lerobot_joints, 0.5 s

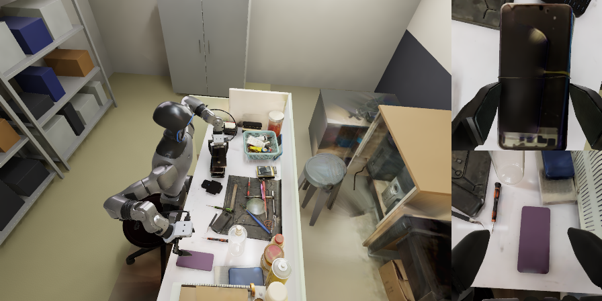R joints 59 -53 -85 -40 76 62 28, 140 -314 128, 67 8 -74, 12 -99 0, 80. L joints 54 84 55 -47 -40 34 -55, 140 182 82, 12 -46 -88, -97 -25 0, 69. Camera 331 -650 1002, -13 68 -73, 98 18 0
{"right_j1.pos": 59.2, "right_j2.pos": -53.5, "right_j3.pos": -84.5, "right_j4.pos": -39.9, "right_j5.pos": 76.3, "right_j6.pos": 62.1, "right_j7.pos": 27.7, "right_grip.pos": 98, "left_j1.pos": 54.0, "left_j2.pos": 84.5, "left_j3.pos": 55.3, "left_j4.pos": -47.0, "left_j5.pos": -40.3, "left_j6.pos": 34.0, "left_j7.pos": -54.9, "left_grip.pos": 84}

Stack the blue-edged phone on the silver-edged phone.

{"right_j1.pos": 59.2, "right_j2.pos": -53.5, "right_j3.pos": -84.5, "right_j4.pos": -39.9, "right_j5.pos": 76.3, "right_j6.pos": 62.1, "right_j7.pos": 27.7, "right_grip.pos": 100, "left_j1.pos": 53.3, "left_j2.pos": 92.4, "left_j3.pos": 45.2, "left_j4.pos": -45.7, "left_j5.pos": -39.8, "left_j6.pos": 26.8, "left_j7.pos": -47.2, "left_grip.pos": 70}
